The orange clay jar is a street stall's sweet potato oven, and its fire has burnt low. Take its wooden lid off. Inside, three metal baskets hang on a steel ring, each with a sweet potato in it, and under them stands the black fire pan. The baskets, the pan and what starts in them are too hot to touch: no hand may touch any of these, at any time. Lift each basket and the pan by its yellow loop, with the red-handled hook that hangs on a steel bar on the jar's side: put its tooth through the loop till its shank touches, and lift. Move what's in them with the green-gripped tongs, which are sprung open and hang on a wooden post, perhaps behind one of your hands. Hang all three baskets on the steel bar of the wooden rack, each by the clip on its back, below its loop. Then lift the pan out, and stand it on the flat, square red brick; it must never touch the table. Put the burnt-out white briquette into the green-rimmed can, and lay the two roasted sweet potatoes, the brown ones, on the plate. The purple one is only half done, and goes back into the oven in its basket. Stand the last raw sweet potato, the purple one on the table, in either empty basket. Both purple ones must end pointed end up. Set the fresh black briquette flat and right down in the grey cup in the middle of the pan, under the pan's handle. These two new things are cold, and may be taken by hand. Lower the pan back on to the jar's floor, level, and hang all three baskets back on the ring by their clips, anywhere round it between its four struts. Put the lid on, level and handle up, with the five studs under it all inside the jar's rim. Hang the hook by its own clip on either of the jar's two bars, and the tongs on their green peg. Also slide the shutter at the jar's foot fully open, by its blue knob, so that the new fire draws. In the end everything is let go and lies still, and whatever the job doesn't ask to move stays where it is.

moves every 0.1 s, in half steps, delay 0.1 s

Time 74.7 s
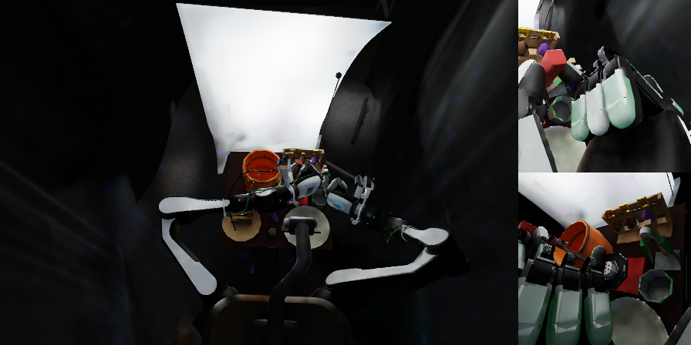C560 R568752386518563576598485489094 L529749395497563578600504500014

L486534507502514496490
L493526510505522490490
L491520511504514494490
L487514513502518496490
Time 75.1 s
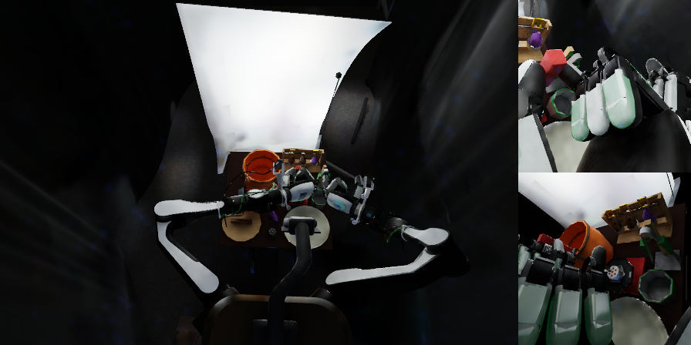C560 R568752386518563576598485489094 L527755396508563578600500490014

L495506512504532496490
L501504512504540502490
L503502514506540506490
L509496514504540508490
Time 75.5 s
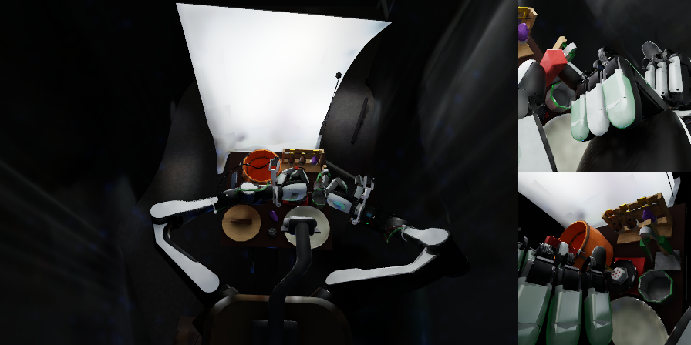C560 R568752386518563576598485489094 L528757397527562574594500466014

L513494511502540508490
L513490511504540506490
L515490509502542504490
L514492507500542504490
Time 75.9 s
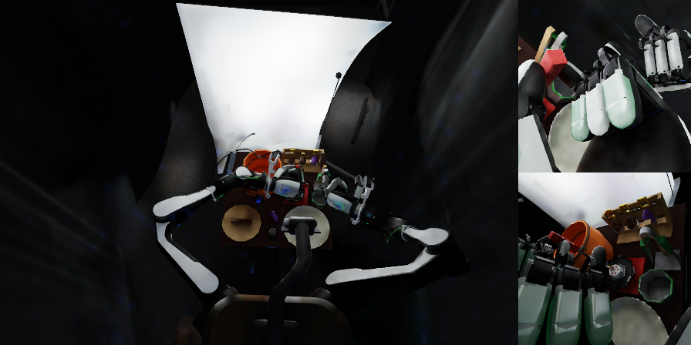C560 R568752386518563576598485489094 L528757398542563566581506442014

L514492507500542502490
L514492507500534500490
L514492505500528498490
L516492501500520498490
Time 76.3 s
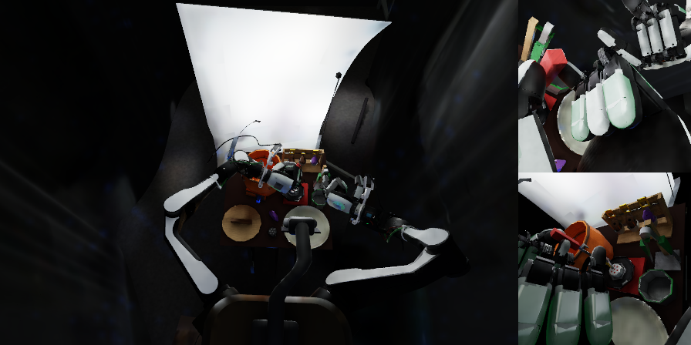C560 R568752386518563576598485489094 L528757400555563555565508425014

L516492499500514498490
L512490497500510498490
L510490497500508496490
L508490498
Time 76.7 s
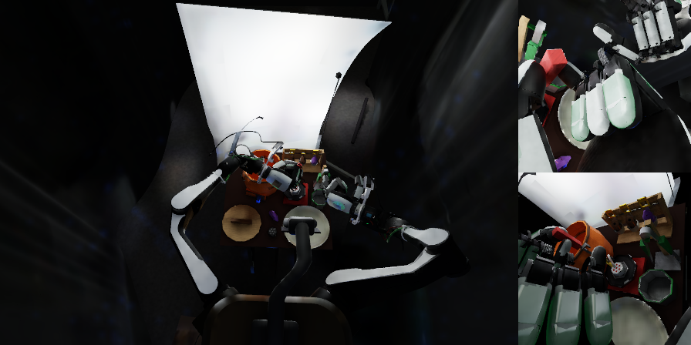C560 R568752386518563576598485489094 L529757400558564550560509420014

L508490498
L508492498
L506492498
L504494498
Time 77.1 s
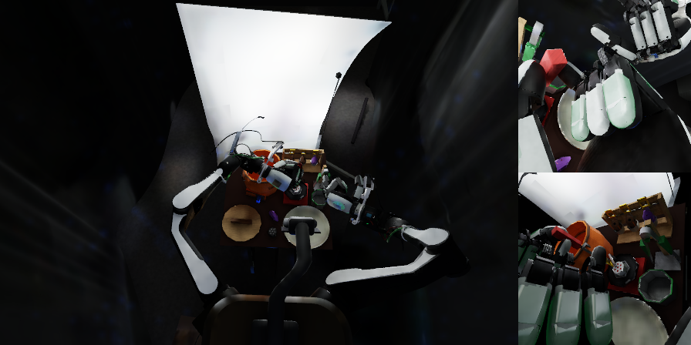C560 R568752386518563576598485489094 L530757400559563550559508420014

L502496498
hold
hold
hold
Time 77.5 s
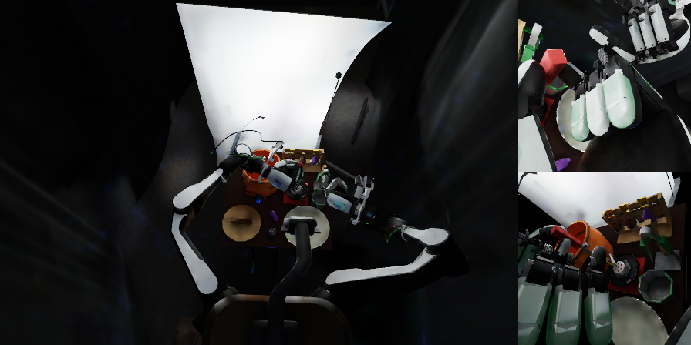C560 R568752386518563576598485489094 L530756400560563550559507420014

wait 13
L498512500498500500490
L496522502496500500490
L494530502496502500490
L496526502
L498522500
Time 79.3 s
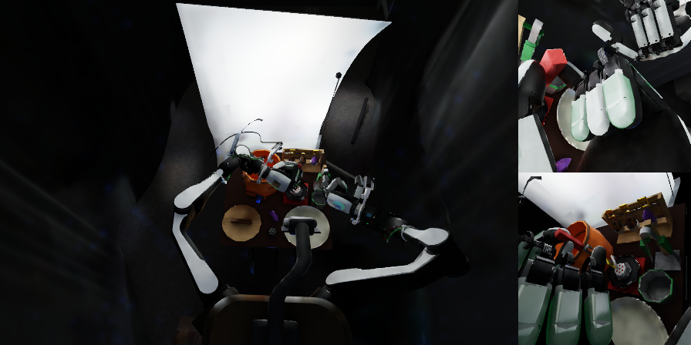C560 R568752386518563576598485489094 L529760400560563549559506419014

L500518498
L500518498
L500516498496500500490
L498516500
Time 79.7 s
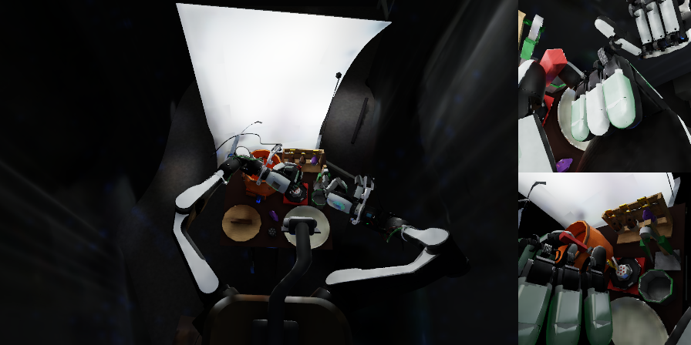C560 R568752386518563576598485489094 L529761400561563548559504419014

L498518500
L498518500
L498516498
L498514498
